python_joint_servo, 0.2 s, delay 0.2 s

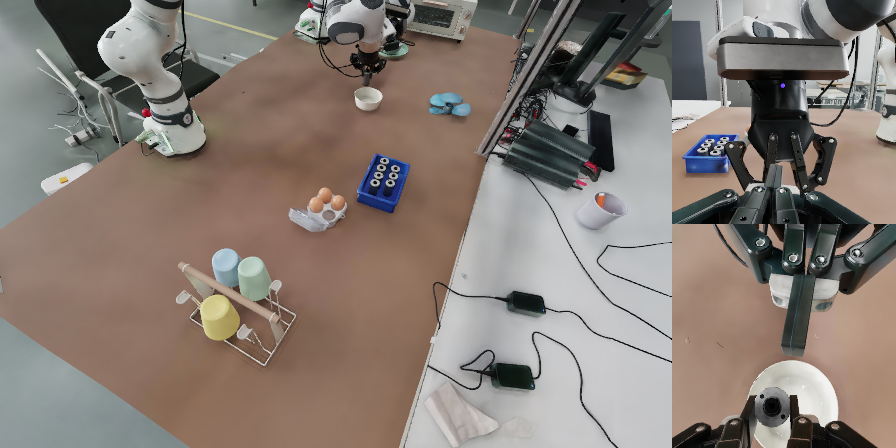R joints 16 37 34 -103 13 151 -69, 450 45 142, -10 50 -86, 98 19 0, 30. L joints -77 40 57 -131 -126 80 143, 461 87 216, 0 -100 -8, -100 0 1, 0. Camera 832 -1083 769, -21 54 -82, 89 45 6
right.servo_j([0.282, 0.644, 0.588, -1.803, 0.227, 2.637, -1.212])
right.gripper.move(0.030)
left.servo_j([-1.347, 0.692, 0.987, -2.283, -2.203, 1.403, 2.496])
left.gripper.move(0.000)

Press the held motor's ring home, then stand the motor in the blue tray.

right.servo_j([0.328, 0.691, 0.546, -1.724, 0.198, 2.616, -1.176])
right.gripper.move(0.000)
left.servo_j([-1.248, 0.833, 0.863, -2.178, -2.289, 1.321, 2.528])
